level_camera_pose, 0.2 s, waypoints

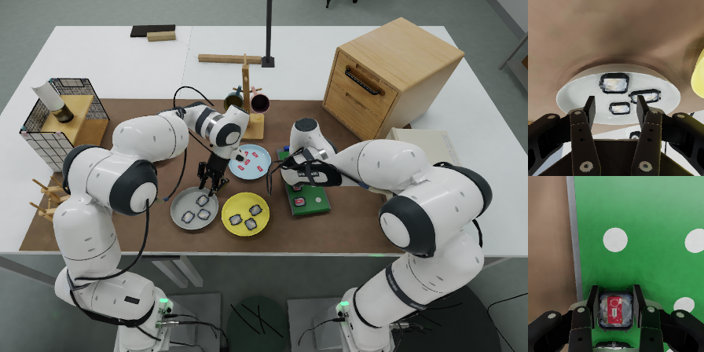R 144 998 602, 0 100 -1, 98 0 19, 37. L -209 983 552, -41 77 -50, 77 -1 -64, 48. Camera 1037, 1 85 53, 100 -2 0
R536750401500600499598500519037 L448746388459577450577499436048

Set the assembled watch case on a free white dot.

R536749400501600499598500518000 L447746388459576450577499436048
